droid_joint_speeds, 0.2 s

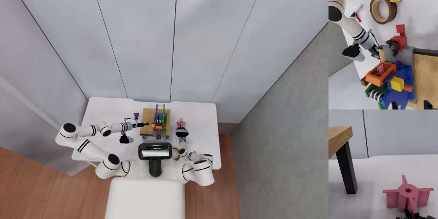R joints 26 113 23 56 -51 -47 -56, 456 -166 16, 87 4 -49, 4 -100 -1, 6. L joints -57 -33 -12 -123 80 3 137, 346 117 281, 43 -61 -66, 16 77 -61, 46. Camera -178 -48 1465, 48 2 -88, 6 -100 0

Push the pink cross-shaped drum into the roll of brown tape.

[0.00, 0.00, 0.00, 0.00, 0.00, 0.00, 0.00, 1.00, -0.11, -0.15, -1.19, 0.11, -0.61, -1.34, 1.87, 0.14]
